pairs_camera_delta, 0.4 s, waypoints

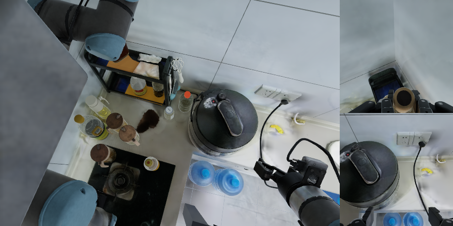R 325 163 570, 14 -16 98, 96 27 -10, 87. L -221 -310 640, -44 -13 89, 68 -70 23, 33. Camera 1020, 0 -31 -95

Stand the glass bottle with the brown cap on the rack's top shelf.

L: position x=+2 y=+10 z=+24 rotation rx=+0.2 ry=+0.1 rz=-0.3 grip=-33
